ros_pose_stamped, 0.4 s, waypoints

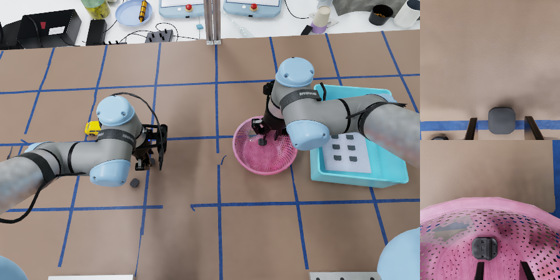R 518 -177 63, 0 0 -100, -11 -99 0, 34. L 465 225 34, 0 0 -100, -100 -1 0, 42. Camera 167 -10 806, 42 4 -91, -2 -100 -5
right_pose: {position: {x: 0.5184, y: -0.1770, z: 0.0629}, orientation: {x: 0.999, y: -0.054, z: -0.002, w: 0.001}}
right_gripper: {position: 0.0336}
left_pose: {position: {x: 0.4651, y: 0.2247, z: 0.0335}, orientation: {x: 0.709, y: -0.705, z: 0.001, w: 0.001}}
left_gripper: {position: 0.0424}

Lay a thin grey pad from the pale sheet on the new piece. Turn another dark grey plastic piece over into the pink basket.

right_pose: {position: {x: 0.4832, y: -0.2975, z: 0.1811}, orientation: {x: 0.999, y: -0.050, z: -0.002, w: 0.001}}
right_gripper: {position: 0.0339}
left_pose: {position: {x: 0.4645, y: 0.2318, z: 0.0257}, orientation: {x: 0.710, y: -0.704, z: 0.000, w: 0.002}}
